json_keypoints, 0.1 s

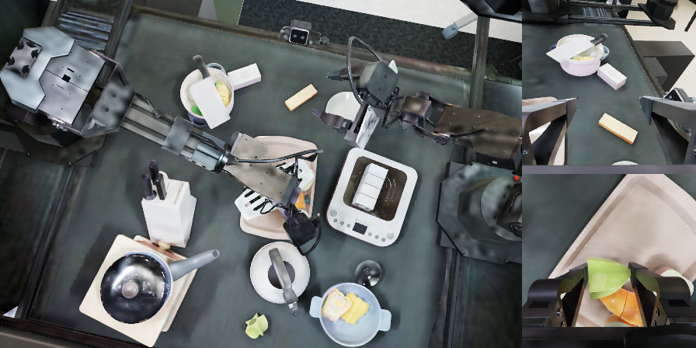R 52 3 39, -12 -9 -99, -70 71 2, 43. L -123 71 153, -26 -86 -45, -97 21 15, 61. Camera 160 13 759, -18 -4 -98, -22 98 0
{"right": {"points": [66.0, 14.1, 157.8, 73.9, -19.8, 38.7, 29.6, 25.5, 39.7]}, "left": {"points": [-92.0, 173.2, 207.3, -161.9, 79.2, 159.3, -83.9, 62.0, 147.3]}}

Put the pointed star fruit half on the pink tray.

{"right": {"points": [65.3, 11.8, 141.9, 64.9, -17.7, 23.8, 36.8, 11.0, 23.6]}, "left": {"points": [-92.0, 173.3, 207.2, -161.9, 79.2, 159.4, -83.9, 62.0, 147.4]}}
